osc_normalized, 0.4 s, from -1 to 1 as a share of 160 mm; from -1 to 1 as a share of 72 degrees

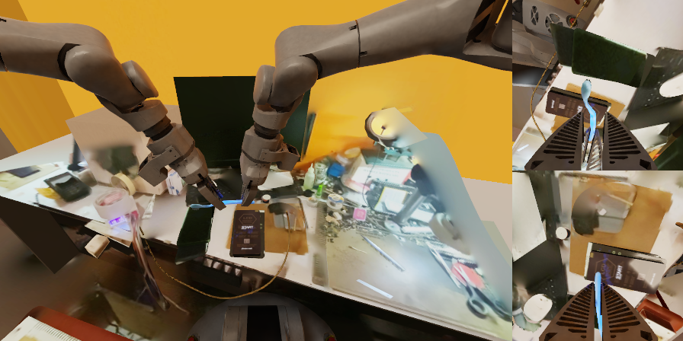R 336 53 101, 14 23 -96, -97 -14 -17, 9. L 317 124 120, 14 -40 -91, 95 32 1, 36. Base. Camera -120 23 508, 84 0 -55, 0 -100 0

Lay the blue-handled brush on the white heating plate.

[0.000, 0.000, 0.000, 0.000, 0.000, 0.000, 0.94, 0.010, -0.015, -0.027, -0.001, 0.002, 0.000, 0.63, 0.000, 0.000, 0.000]
